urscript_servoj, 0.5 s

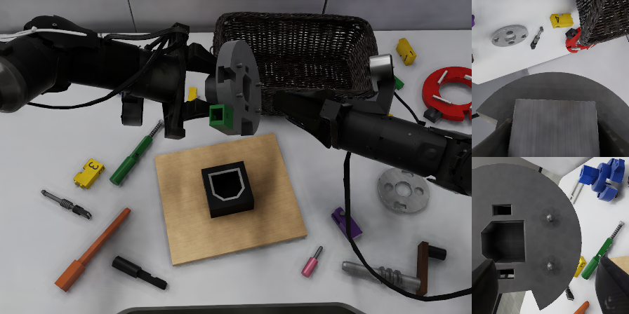R joints 15 91 -41 -65 -52 105, 339 -69 218, 49 85 -18, 31 -36 -88, 61. L joints -16 101 -75 -71 56 -52, 360 16 225, 15 -85 -50, 94 -2 33, 44. Camera -9 9 698, 50 -1 -87, -1 -100 1
servoj([0.2679, 1.5878, -0.7224, -1.1283, -0.9041, 1.8301]) # right
rq_move(98) # right
servoj([-0.2800, 1.7658, -1.3027, -1.2345, 0.9756, -0.9132]) # left
rq_move(142) # left

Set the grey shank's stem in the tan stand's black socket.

servoj([0.3063, 1.6402, -0.7722, -1.1002, -0.8837, 1.8076]) # right
rq_move(99) # right
servoj([-0.2809, 1.7581, -1.3072, -1.2441, 0.9834, -0.9122]) # left
rq_move(255) # left
